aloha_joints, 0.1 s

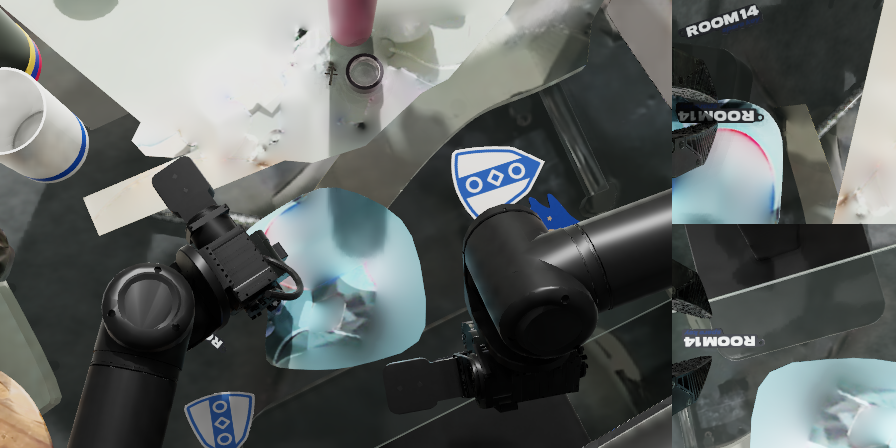R joints -32 -31 88 -112 -77 77 -48, 109 -89 38, 0 1 -100, 96 -27 0, 37. L joints -17 23 -42 -85 106 43 76, 311 106 26, 0 0 -100, 17 -98 -1, 19. Camera 201 54 981, 14 -7 -99, -44 -90 0
[-0.294, 0.410, -0.731, -1.475, 1.845, 0.750, 1.321, 0.21, -0.558, -0.549, 1.528, -1.963, -1.343, 1.348, -0.829, 0.39]

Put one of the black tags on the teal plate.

[-0.296, 0.405, -0.736, -1.461, 1.833, 0.748, 1.306, 0.13, -0.598, -0.546, 1.593, -1.944, -1.341, 1.299, -0.823, 0.38]
